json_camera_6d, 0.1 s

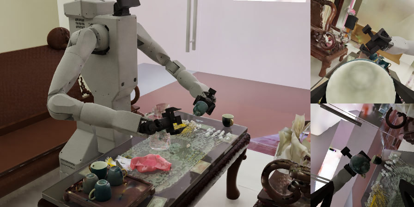R 134 76 1697, 81 -20 55, 26 96 -3, 89. L 263 22 1902, -37 21 -90, -83 -51 22, 75. Camera 912, 0 -94 -34
{"right": {"position": [0.134, 0.076, 1.697], "rotation": [0.524, -0.167, -0.835, 0.261, 0.965, -0.029], "gripper": 0.089}, "left": {"position": [0.263, 0.022, 1.902], "rotation": [0.417, -0.834, -0.362, -0.829, -0.512, 0.225], "gripper": 0.075}}

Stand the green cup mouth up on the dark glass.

{"right": {"position": [0.108, 0.082, 1.683], "rotation": [0.549, -0.194, -0.813, 0.193, 0.976, -0.103], "gripper": 0.090}, "left": {"position": [0.272, 0.022, 1.941], "rotation": [0.358, -0.809, -0.467, -0.855, -0.485, 0.185], "gripper": 0.034}}
